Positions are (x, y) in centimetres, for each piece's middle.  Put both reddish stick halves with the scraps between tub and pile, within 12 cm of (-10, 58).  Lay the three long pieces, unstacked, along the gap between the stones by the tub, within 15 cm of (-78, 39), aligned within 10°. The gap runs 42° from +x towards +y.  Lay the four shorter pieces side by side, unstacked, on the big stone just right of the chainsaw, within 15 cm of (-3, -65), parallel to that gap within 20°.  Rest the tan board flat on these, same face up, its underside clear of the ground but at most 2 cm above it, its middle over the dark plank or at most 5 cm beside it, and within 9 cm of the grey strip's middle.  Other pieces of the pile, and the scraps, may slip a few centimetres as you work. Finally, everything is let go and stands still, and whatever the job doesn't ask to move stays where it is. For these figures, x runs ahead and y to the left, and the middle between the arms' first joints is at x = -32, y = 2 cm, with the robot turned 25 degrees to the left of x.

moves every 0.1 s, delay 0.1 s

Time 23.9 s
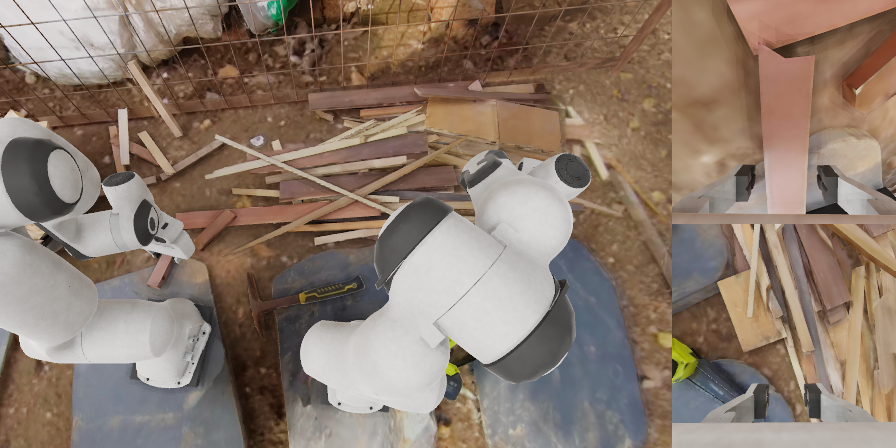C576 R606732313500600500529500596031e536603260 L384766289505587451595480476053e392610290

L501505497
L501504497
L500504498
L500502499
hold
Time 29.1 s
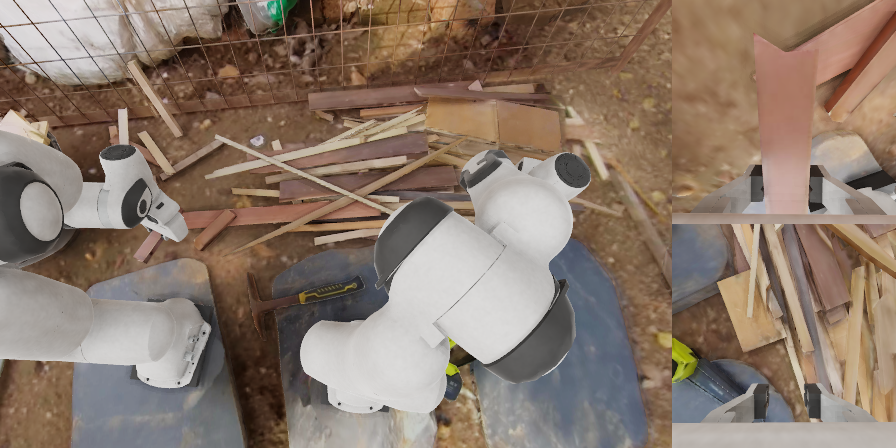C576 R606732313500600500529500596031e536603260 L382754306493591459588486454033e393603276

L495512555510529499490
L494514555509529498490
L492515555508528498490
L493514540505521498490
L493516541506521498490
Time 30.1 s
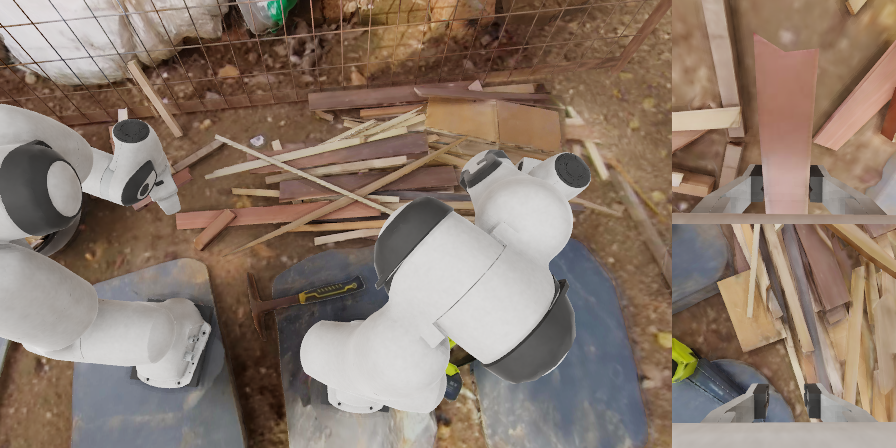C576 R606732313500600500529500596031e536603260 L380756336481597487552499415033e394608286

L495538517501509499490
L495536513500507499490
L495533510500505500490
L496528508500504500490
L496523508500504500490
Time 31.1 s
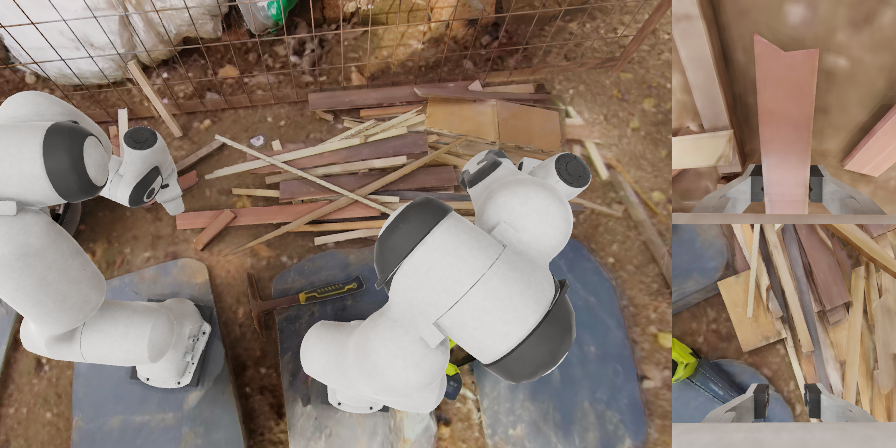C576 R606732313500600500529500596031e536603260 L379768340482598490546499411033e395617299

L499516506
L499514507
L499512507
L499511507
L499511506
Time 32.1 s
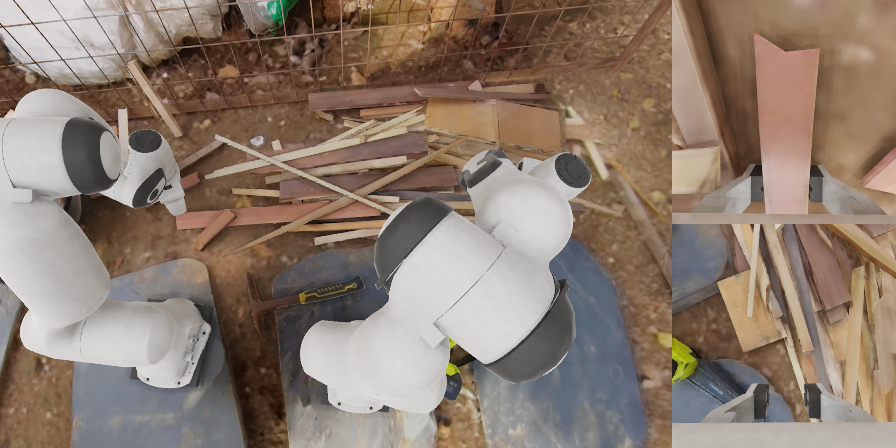C576 R606732313500600500529500596031e536603260 L379773341481598491544500410033e397621303

hold
L499499500500500500514
L499499500500500500511
L499499500500500500511
hold
hold
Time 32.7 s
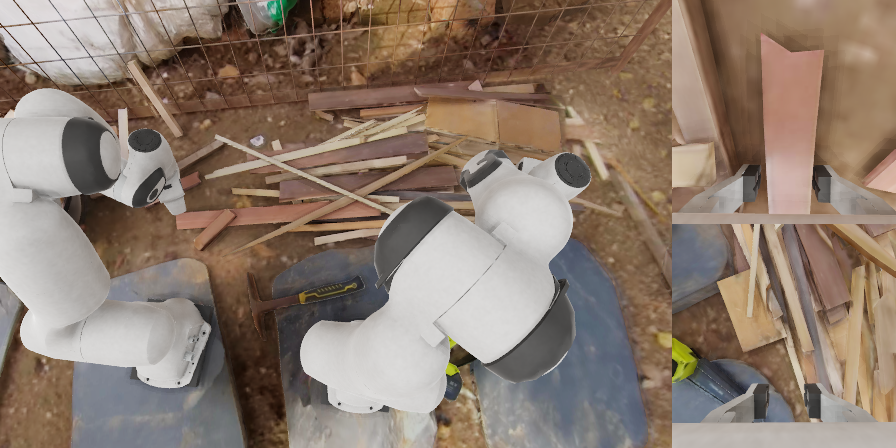C576 R606732313500600500529500596031e536604260 L379773341481598491545500410044e397621303

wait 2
L504484500
L507468501
L521453493500497501500
L535439483501494502500
L545445471502491502500
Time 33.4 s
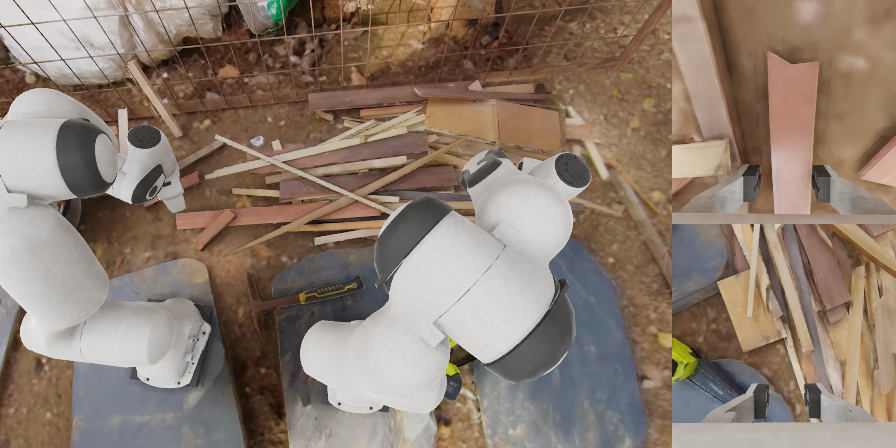C576 R606732313500600500529500596031e536604260 L380768343480598491544501410043e397618300

L550455461502488503500
L547468455502487503500
L532480462501489503500
L528485464501489503500
L527486465502489504500
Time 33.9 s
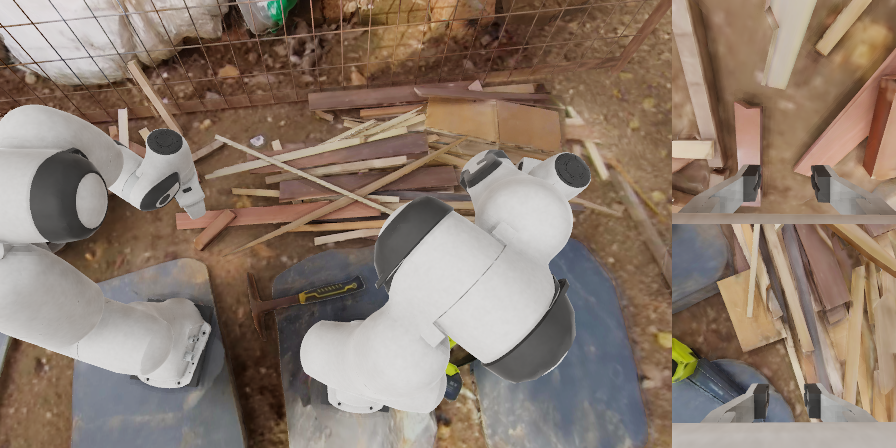C576 R606732313500600500529500596031e536604260 L396757333478597492553505415043e402608285

L531485464502488505500
L527485469502490504500
L529484469502490504500
L527484469502490504500
L526485469502490504500
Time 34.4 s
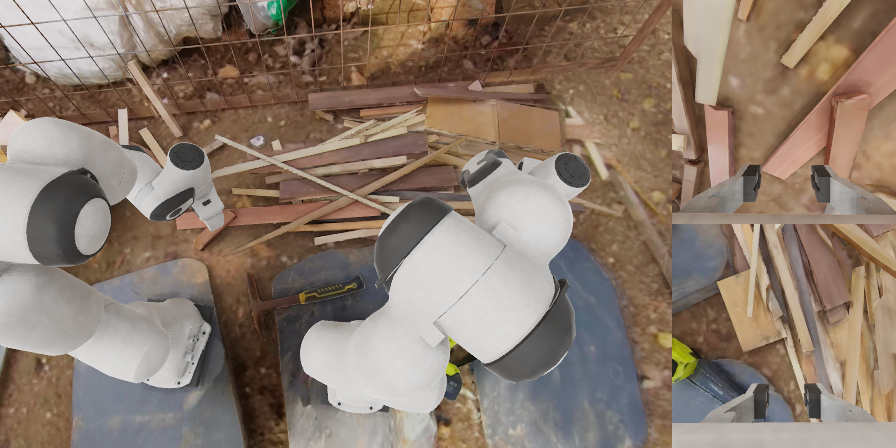C576 R606732313500600500529500596031e536604260 L406756324475596491561509421043e406605280

L525486470502491503500
L520487475501492503500
L515492479501493503500
L510496483501494502500
L508499485501494502500
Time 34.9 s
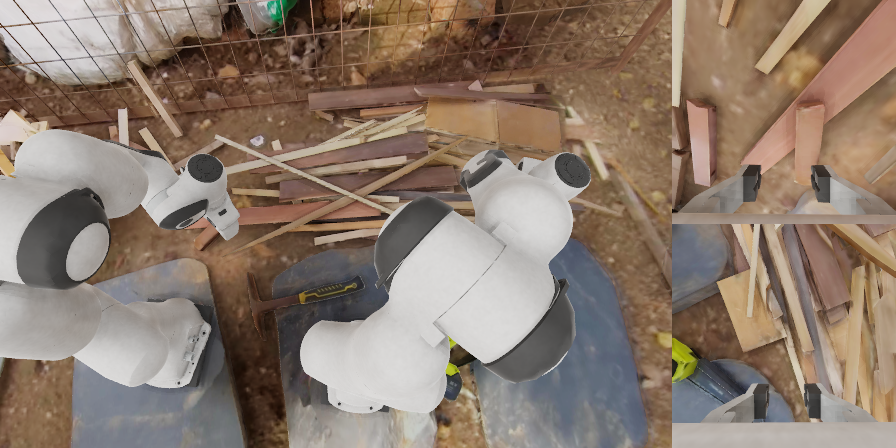C576 R606732313500600500529500596031e536604260 L414754318472596491565512425043e408603276

L507501486500495502500
L507503486500495501500
L507505487500496501500
L507507487500496502500
L507507489500496501500
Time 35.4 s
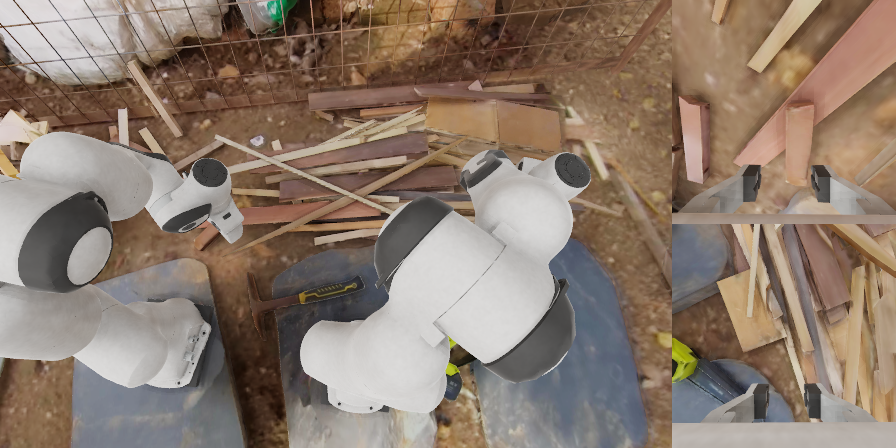C576 R606732313500600500529500596031e536604260 L416755315472595490567513427043e409604275

L506506490500496501500
L505504492501497501500
L504503494501497501500
L503502495
L503501495
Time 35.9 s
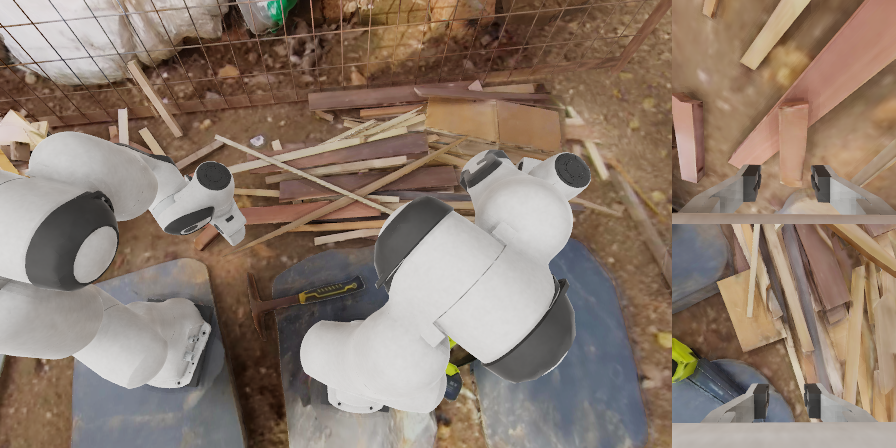C576 R606732313500600500529500596031e536604260 L417756314471595490568513428043e410604276

L502501495
L502501496
L501501497
hold
hold
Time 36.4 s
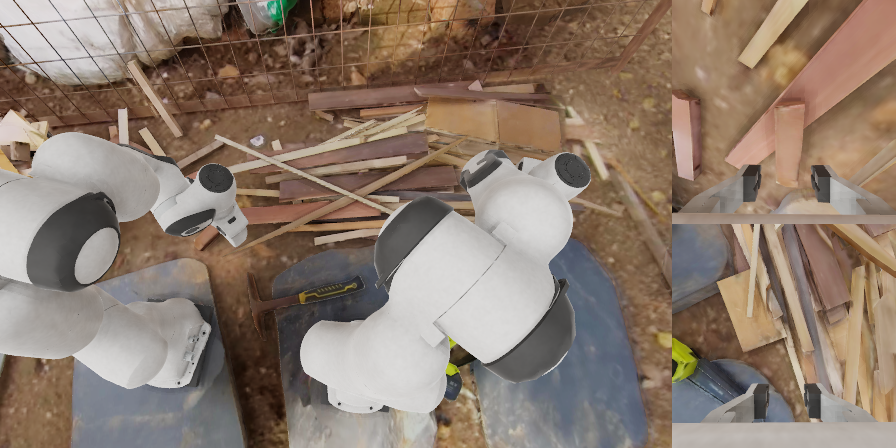C576 R606732313500600500529500596031e536604260 L417757313471595490569514429043e410604277

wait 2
L497509498500500500509
L495517497500501500509
L494519497499501500506
L492522497
L492520500
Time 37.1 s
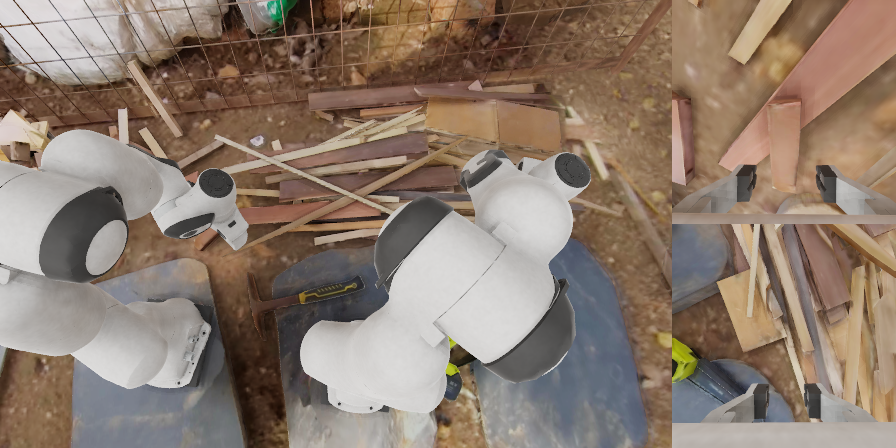C576 R606732313500600500529500596031e536604260 L417760311471595490569514429051e412606279

L493517503
L494514506
L496509507
L497508508
L497508508
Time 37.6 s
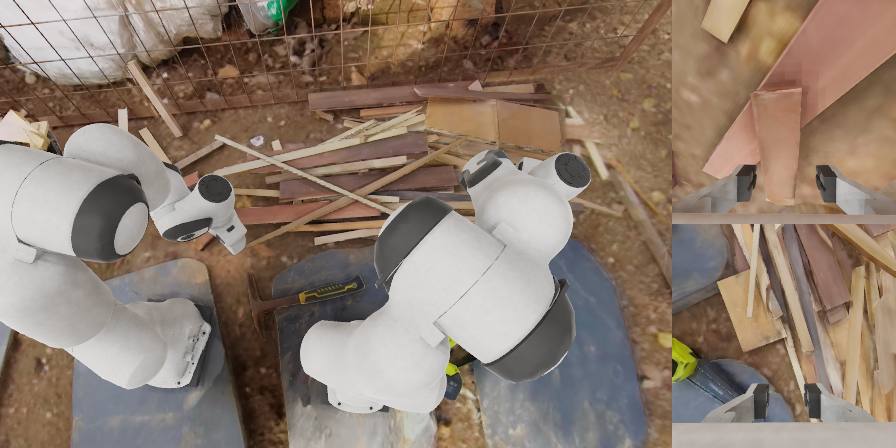C576 R606732313500600500529500596031e536604260 L415765309471595489569512429051e415610285

L496509507
L496510507
L496508507
L497506508
L498503509
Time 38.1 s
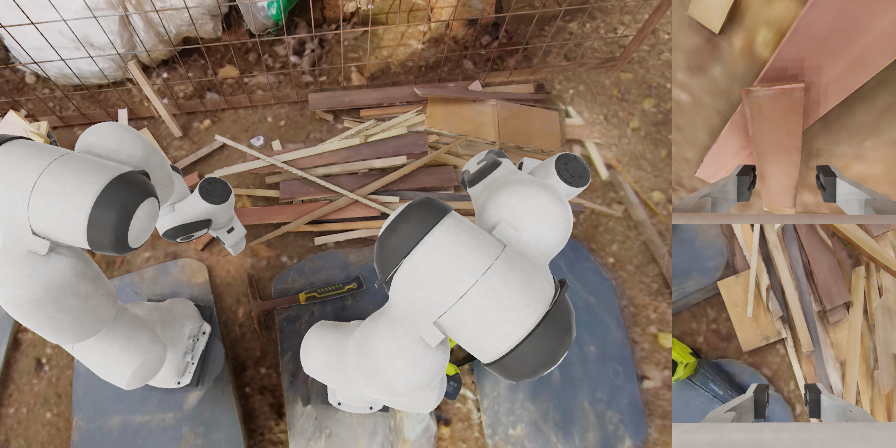C576 R606732313500600500529500596031e536604260 L414768309472595489569512429051e417612287

L498501509
L498501509
L498500508
L498501507
L499501504
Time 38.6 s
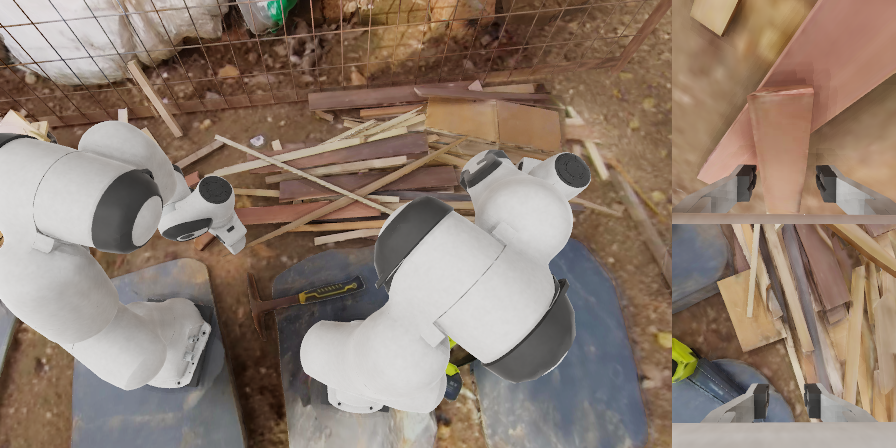C576 R606732313500600500529500596031e536604260 L414768310471595489569513429051e418613288

L499501502
hold
hold
hold
hold
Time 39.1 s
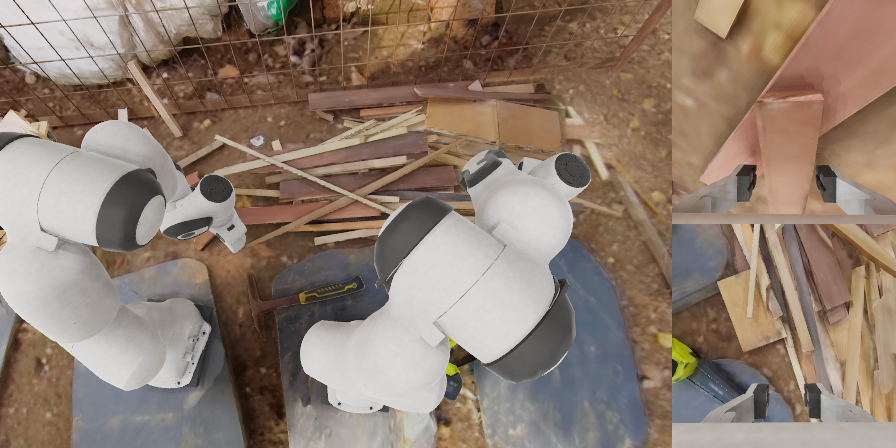C576 R606732313500600500529500596031e536604260 L414769311471595490569513428051e418613289

hold
L500499500500500500460
L500499500500500500460
L500499500500500500464
L500499500500500500466
L500499499500500500466
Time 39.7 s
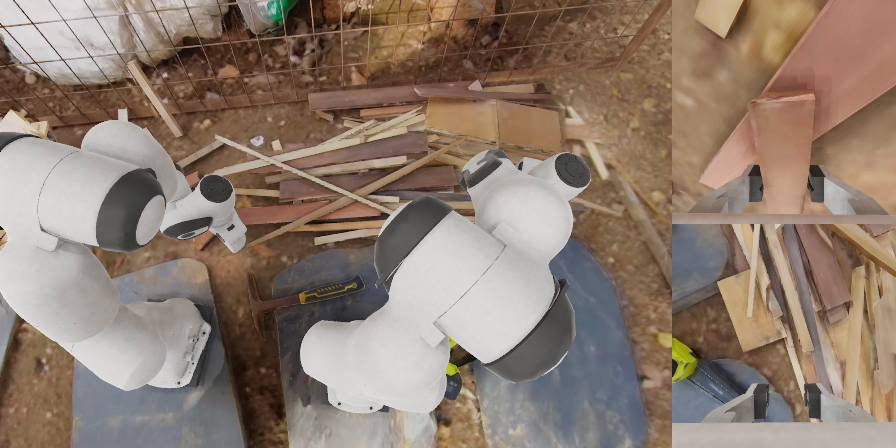C576 R606732313500600500529500596031e536604260 L414769311471595490569513428035e418613289

L500499499500500500466
L500488501
L500476502
L499465504
L500456506
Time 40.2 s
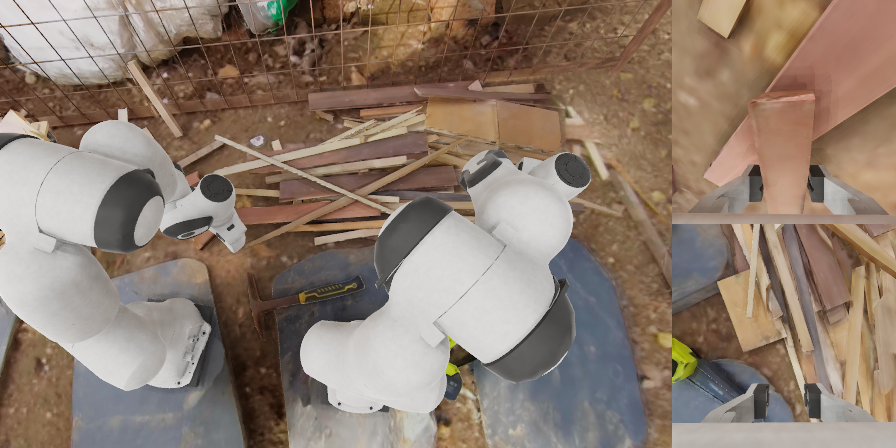C576 R606732313500600500529500596031e536604260 L414768311469595490568514428035e417612287

L500461503
L499470498
L498481492499500497490
L498490490498500497490
L498494490497500498490
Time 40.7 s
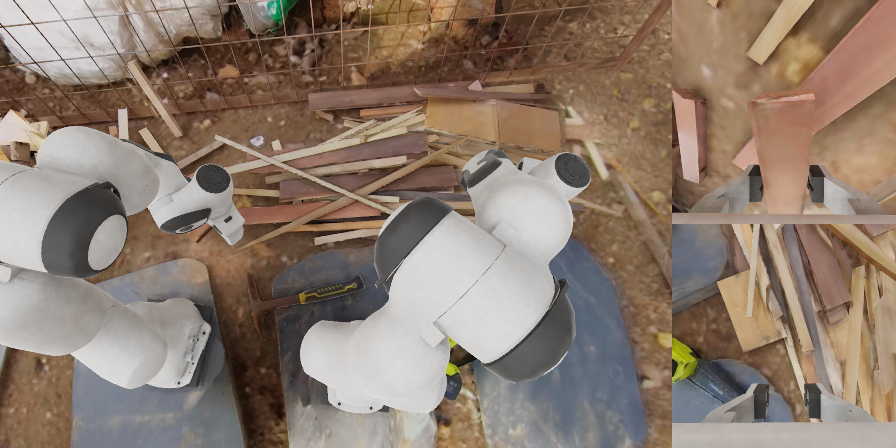C576 R606732313500600500529500596031e536604260 L414759315469595492568516429035e411606279

L499495492497500498490
L499494495
L499494497
L500495499
L500496499
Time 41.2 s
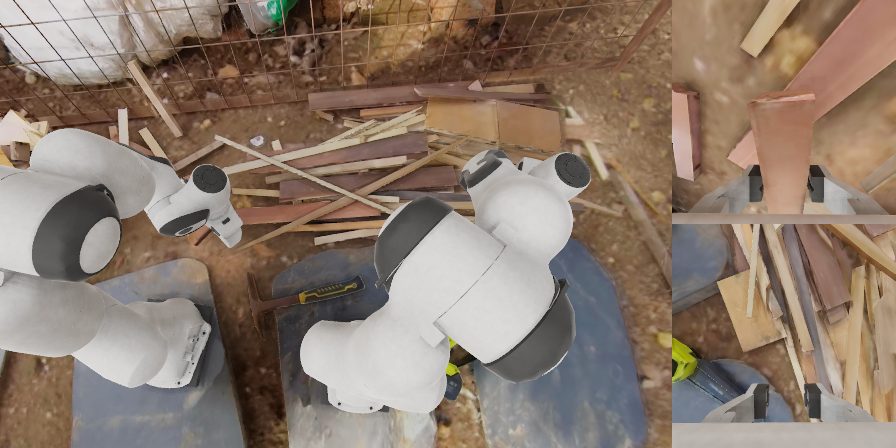C576 R606732313500600500529500596031e536604260 L413758313471595490569513429035e409605278

hold
hold
L501502500
L500503501
L500503501
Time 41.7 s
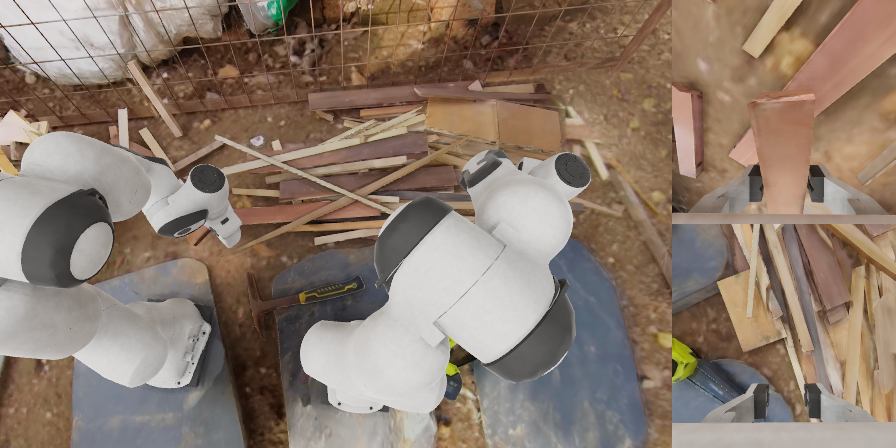C576 R606732313500600500529500596031e536604260 L414757312471595490569513428035e408604276

L500503501
L500503501
L500503501
L500503501
L489501511498503501490
L478498521496506501490
L477498521496505501490
L471497528495505502490
L468497530494506502490
L464496534493508503490
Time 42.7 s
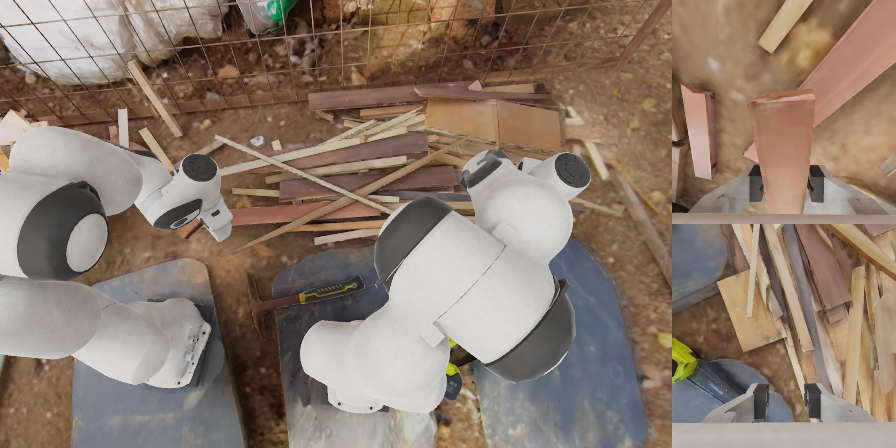C576 R606732313500600500529500596031e536604260 L407755317469594487564510424035e406604277

L472498528495506502490
L471499529495507503490
L469500530495507503490
L465499533493508503490
L471500528495506503490
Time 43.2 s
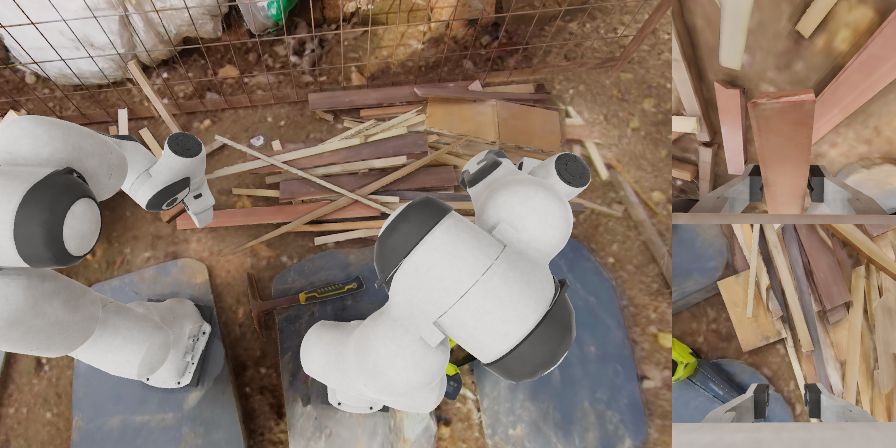C576 R606732313500600500529500596031e536604260 L396753327466592483557506418035e403605279

L469501530495506503490
L468502531495507504490
L465502534494508504490
L468512532495507504490
L473522527496506504490
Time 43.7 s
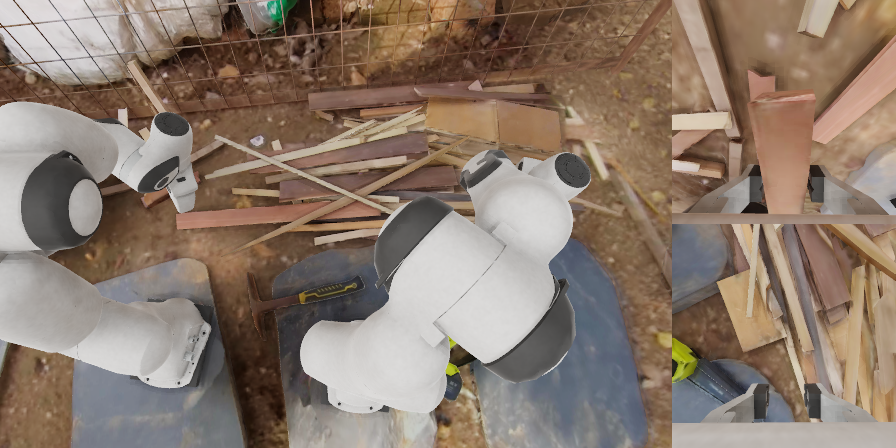C576 R606732313500600500529500596031e536604260 L386751336462590480549501413035e402607284

L479528520497505504490
L486530514498504503490
L491528511499503503490
L493524510501503502490
L495519509501502502490
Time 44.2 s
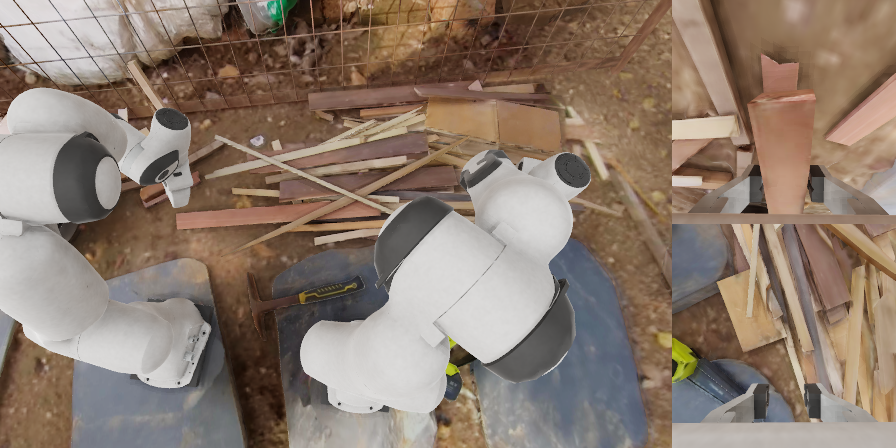C576 R606732313500600500529500596031e536604260 L381759340459588477547498412035e403613293

L495513509502502501490
L496511509503502501490
L496511509503502501490
L496512508503501501490
L496512508503501501490
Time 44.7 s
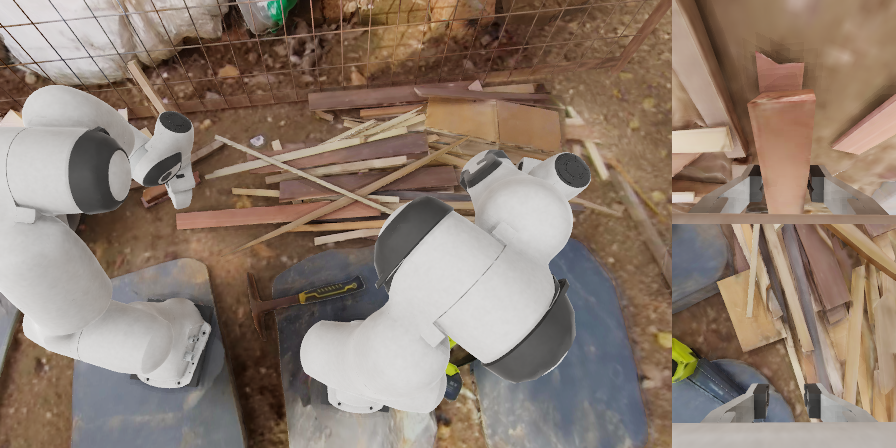C576 R606732313500600500529500596031e536604260 L380763341459588476546497411035e404616297

L495510508503501502490
L495508508503501502490
L495506508503501502490
L496504508503501502490
L496504508503501502490
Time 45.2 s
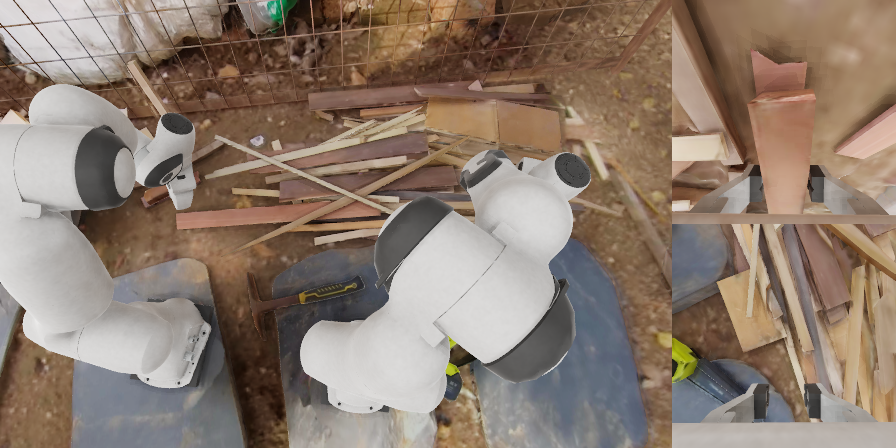C576 R606732313500600500529500596031e536604260 L380765341459588476545497411035e405617299

L496503507503501502490
L496503506503500501490
L497503504
L498502502
hold
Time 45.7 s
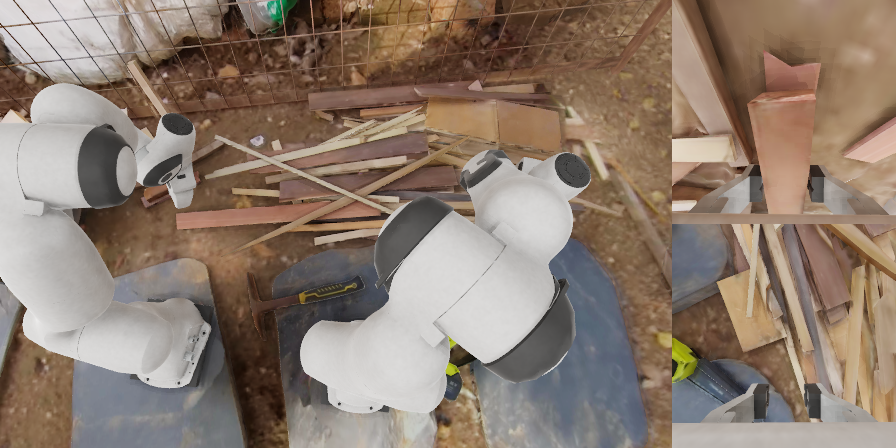C576 R606732313500600500529500596031e536604260 L380766342458588478545499411035e405618299

hold
hold
hold
L500499500500500500514
L500499500500500500511
L500499500500500500511
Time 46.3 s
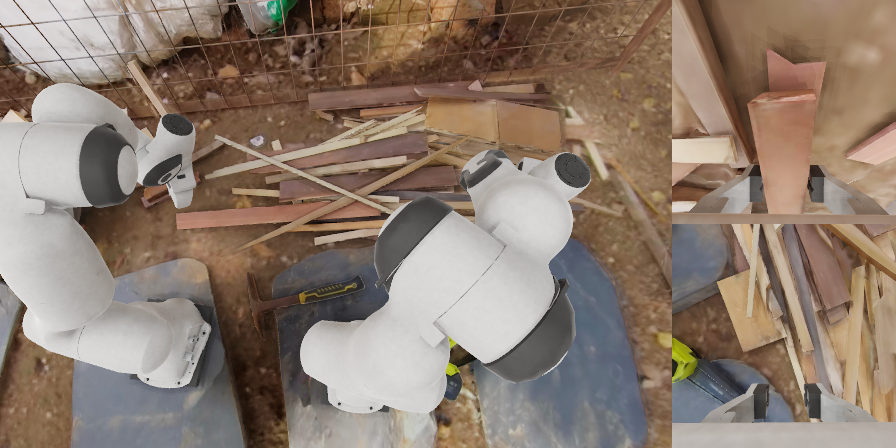C576 R606732313500600500529500596031e536604260 L379766343458588479545500411038e405619300

hold
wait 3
L507485502
L514471506
L529454505500503499500
L543439501500505498500
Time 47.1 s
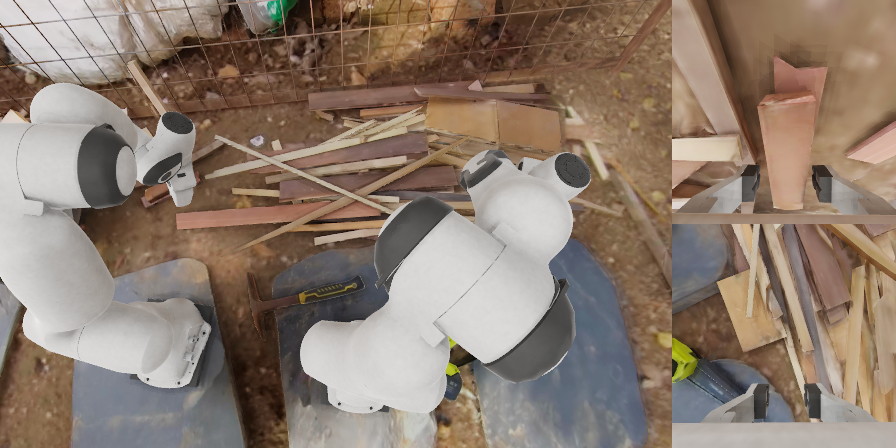C576 R606732313500600500529500596031e536604260 L380764344458588480545501411045e404617298

L558436491500509495500
L547450484499508495500
L551456474499510493500
L546467471498511493500
L547472471497511492500
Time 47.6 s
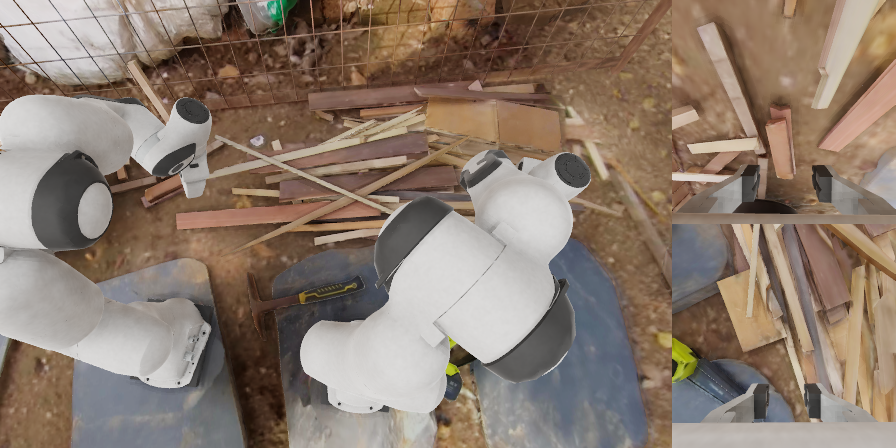C576 R606732313500600500529500596031e536604260 L396747346458590488535504407045e404607284

L548474473497512493500
L537479477496509494500
L537481480496509494500
L540484481496510494500
L545484482496511494500
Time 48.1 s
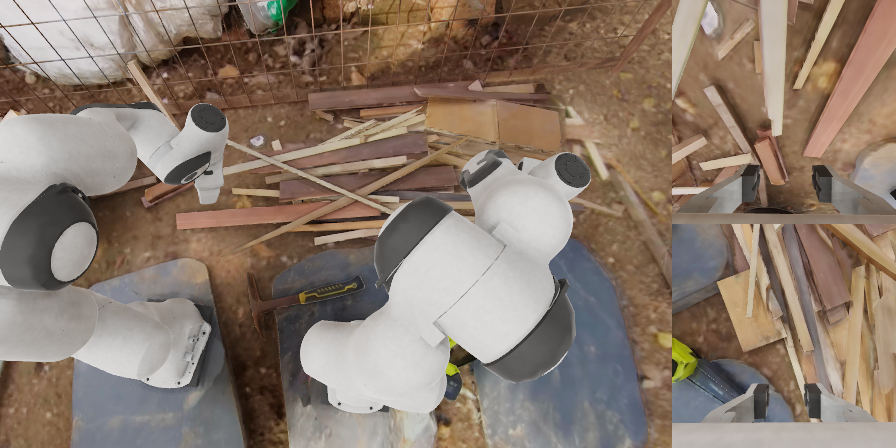C576 R606732313500600500529500596031e536604260 L411740342463593494524503403045e405603274

L538487483496509495500
L540488483496509495500
L541489485496510494500
L546490486496511494500
L538491489497509495500
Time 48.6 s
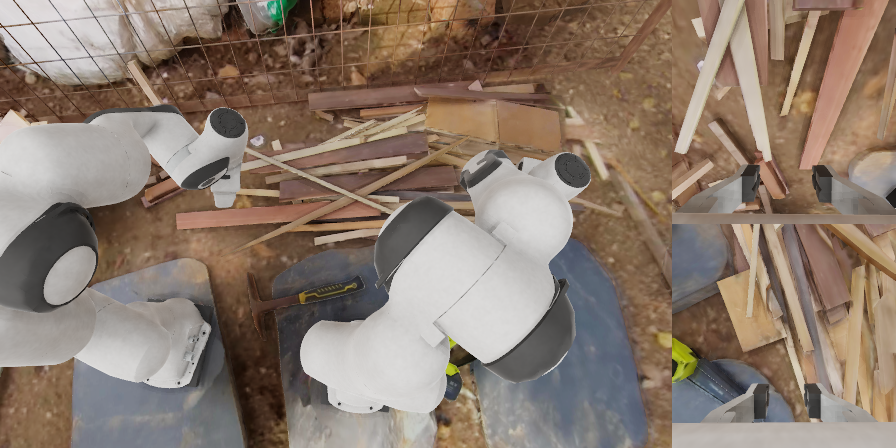C576 R606732313500600500529500596031e536604260 L426738339467594497513501401045e407602271

L541492491497509494500
L543493493497510494500
L548494494496511493500
L540496494496510494500
L543499494496510494500
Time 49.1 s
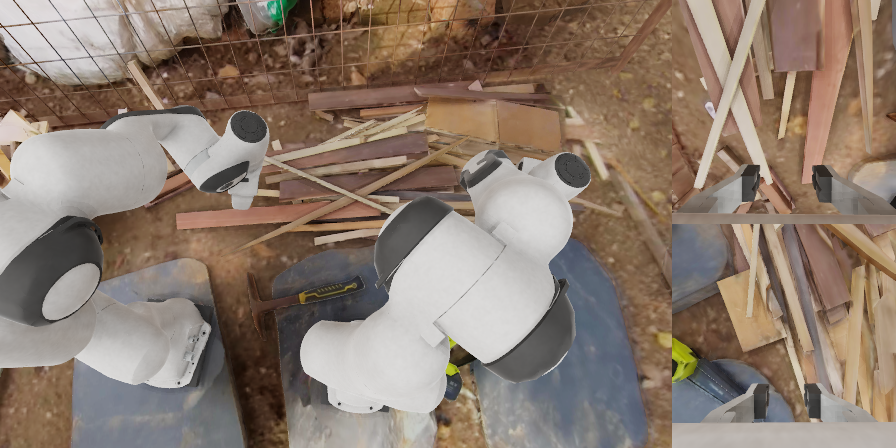C576 R606732313500600500529500596031e536604260 L440735338472596501502501400045e409602270

L545502495496510494500
L551505496495511494500
L543506497495509495500
L545508497495510495500
L547509498495510495500
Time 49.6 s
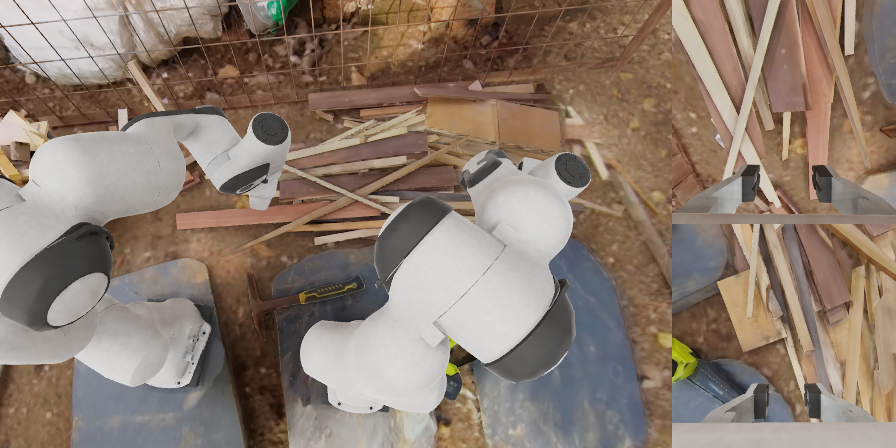C576 R606732313500600500529500596031e536604260 L455734338477597503491501400045e412602270

L552508498494511494500
L543507497494509495500
L545507497494510495500
L547507497494511495500
L552507497494512494500
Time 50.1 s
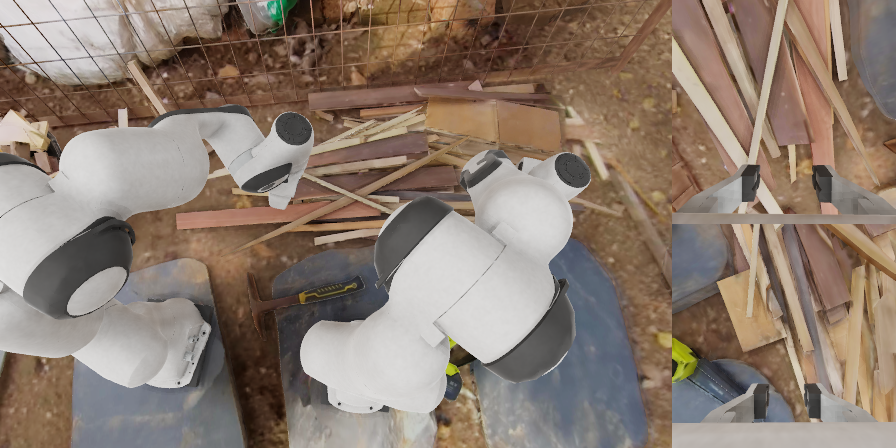C576 R606732313500600500529500596031e536604260 L469734339482598504480500402045e417605274

L544506496495509495500
L545508496494509495500
L543509496494510496500
L542509496494510496500
L540509495494509496500
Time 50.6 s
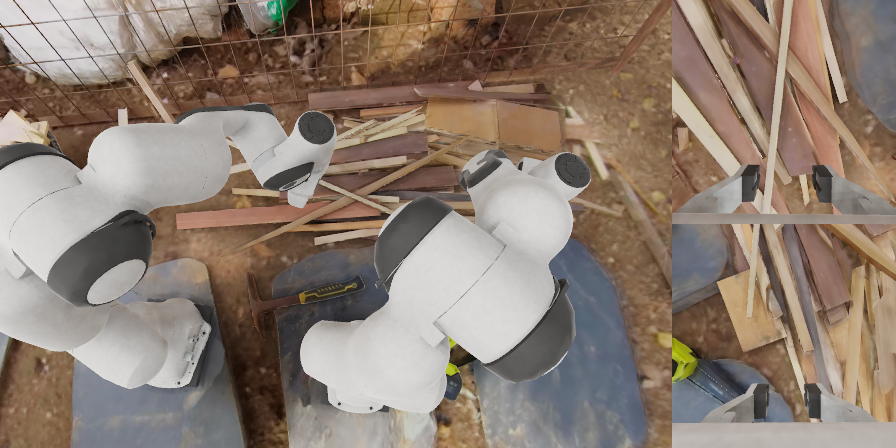C576 R606732313500600500529500596031e536604260 L484735339488599504470500405045e422608278

L533508494494507497500
L526511494494506497500
L520512494494505498500
L516513494495504498500
L514513493495504498500
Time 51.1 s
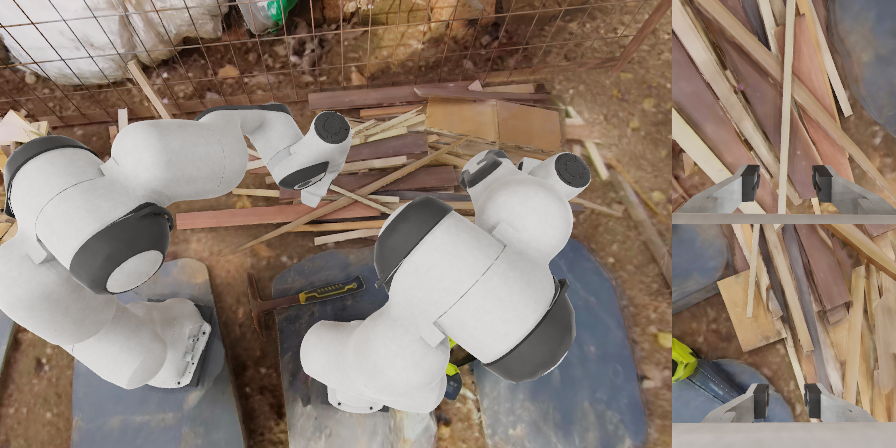C576 R606732313500600500529500596031e536604260 L492737340490599503464500407045e425612282

L514513493495504498500
L514512493496504498500
L515512493496504498500
L514510493496504498500
L512508494496503498500
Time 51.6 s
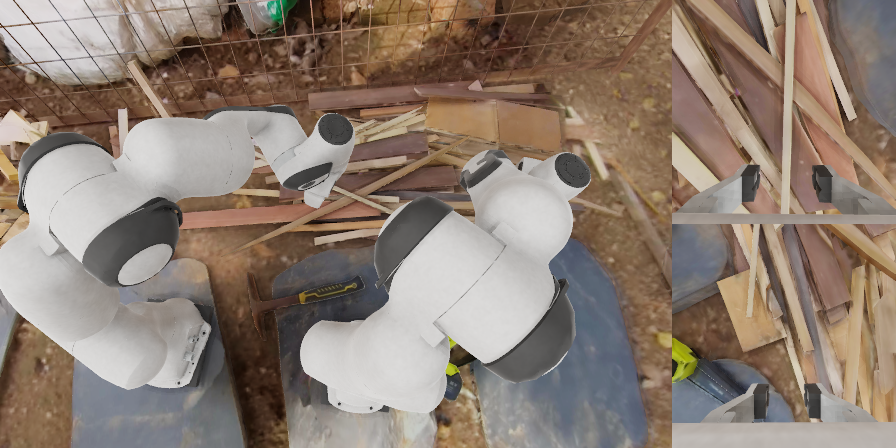C576 R606732313500600500529500596031e536604260 L494741340491600502462499407045e427614284

L510506494497503499500
L509504494497503499500
L508503493497503499500
L507503493497503499500
L506503494497502499500
